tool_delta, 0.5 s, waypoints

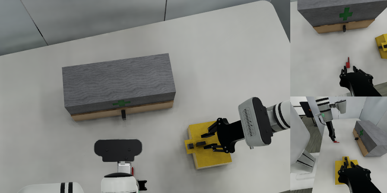R 165 818 167, -63 77 -10, -16 0 99, 23. L -40 856 62, 0 99 14, 100 0 1, 33. Camera 900, 0 94 33, 100 0 0

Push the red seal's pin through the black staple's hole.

R491499521500500500501 L500500500500500500499
